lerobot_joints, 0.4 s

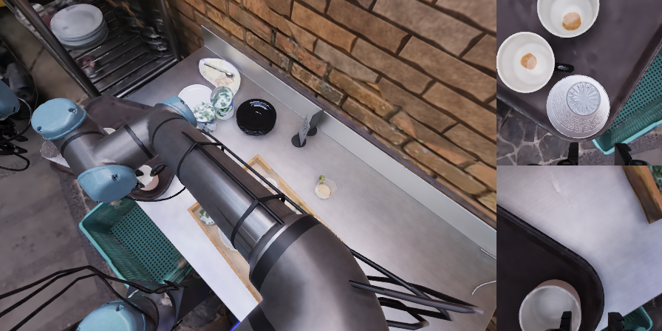R joints 140 -59 78 -109 -90 -62, 350 346 132, 0 -1 -100, -93 -37 0, 34. L joints 125 -79 101 -118 -91 -77, 396 694 177, 9 4 -100, -92 -37 -10, 34. Camera 165 3 766, 39 5 -92, 13 -99 0
{"right_j1.pos": 139.6, "right_j2.pos": -59.2, "right_j3.pos": 78.2, "right_j4.pos": -108.9, "right_j5.pos": -90.2, "right_j6.pos": -62.5, "right_grip.pos": 39, "left_j1.pos": 125.1, "left_j2.pos": -78.6, "left_j3.pos": 101.0, "left_j4.pos": -118.0, "left_j5.pos": -90.8, "left_j6.pos": -76.9, "left_grip.pos": 39}

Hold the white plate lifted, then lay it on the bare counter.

{"right_j1.pos": 137.8, "right_j2.pos": -60.8, "right_j3.pos": 80.6, "right_j4.pos": -109.7, "right_j5.pos": -89.3, "right_j6.pos": -60.6, "right_grip.pos": 39, "left_j1.pos": 125.1, "left_j2.pos": -78.6, "left_j3.pos": 101.0, "left_j4.pos": -118.0, "left_j5.pos": -90.8, "left_j6.pos": -76.9, "left_grip.pos": 38}
